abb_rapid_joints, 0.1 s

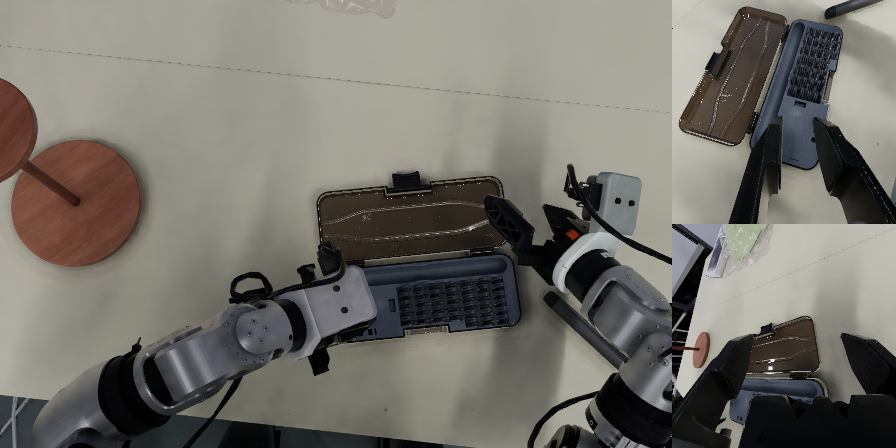R joints -39 -18 -29 -4 53 89 -3, 355 -135 74, 66 51 -56, 14 -81 -57, 83. L joints -34 41 -26 -40 -45 73 -9, 235 14 57, 33 -65 -68, -89 -46 1, 25. Camera 146 30 833, 21 3 -98, 13 -99 0
T_ROB_R: MoveAbsJ [-39.2,-18.4,-29.5,-4.2,52.6,89.4,-3.4], vmax, fine, tool0;
T_ROB_R: g_MoveTo 83.2;
T_ROB_L: MoveAbsJ [-33.7,40.7,-26.4,-40.3,-45.1,72.8,-8.6], vmax, fine, tool0;
T_ROB_L: g_MoveTo 25.4;

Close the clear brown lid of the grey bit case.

T_ROB_R: MoveAbsJ [-39.3,-18.2,-28.5,-4.6,53.3,89.6,-2.9], vmax, fine, tool0;
T_ROB_R: g_MoveTo 83.8;
T_ROB_L: MoveAbsJ [-33.8,40.8,-26.5,-40.3,-45.2,72.8,-8.6], vmax, fine, tool0;
T_ROB_L: g_MoveTo 25.3;
